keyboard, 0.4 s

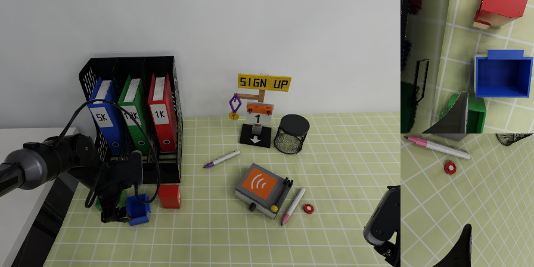R 325 426 174, 6 75 66, 50 -59 63, 83. L -207 517 249, 16 99 4, 21 0 -98, 83. Camera 591, -3 74 67, 100 5 0

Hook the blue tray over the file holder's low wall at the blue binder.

R> x1 L> d8 f32 x1
